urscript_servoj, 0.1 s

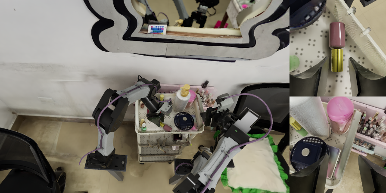R joints -41 42 43 -46 -56 -39, 221 -252 307, 84 37 -40, 39 -92 -2, 51. L joints -33 108 76 -66 55 90, 200 -42 197, -51 -65 -57, -83 54 13, 34. Camera -158 41 1016, 53 1 -85, 6 -100 2
servoj([-0.7133, 0.7402, 0.7443, -0.8007, -0.9789, -0.6846]) # right
rq_move(104) # right
servoj([-0.5768, 1.8783, 1.3307, -1.1454, 0.9608, 1.5629]) # left
rq_move(155) # left

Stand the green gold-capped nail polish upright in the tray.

rq_move(103) # right
servoj([-0.5875, 1.8766, 1.2866, -1.0640, 0.9633, 1.5251]) # left
rq_move(157) # left
